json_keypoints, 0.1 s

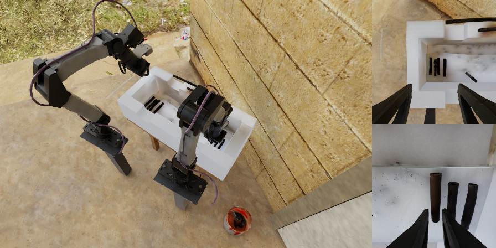R 255 -236 416, 7 -1 -100, -8 -100 1, 17. L 280 158 669, 42 -4 -91, -10 -100 0, 60. Camera -252 -374 1401, 45 26 -85, 50 -87 0
{"right": {"points": [246.8, -234.8, 535.5, 256.7, -217.6, 415.7, 253.7, -254.9, 415.9]}, "left": {"points": [229.5, 162.3, 777.2, 276.4, 117.7, 668.4, 284.1, 197.6, 668.6]}}

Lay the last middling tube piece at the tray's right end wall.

{"right": {"points": [253.5, -225.1, 588.0, 259.0, -206.3, 468.2, 259.0, -243.1, 468.1]}, "left": {"points": [229.6, 162.2, 777.4, 276.4, 117.8, 668.6, 284.1, 197.5, 668.9]}}
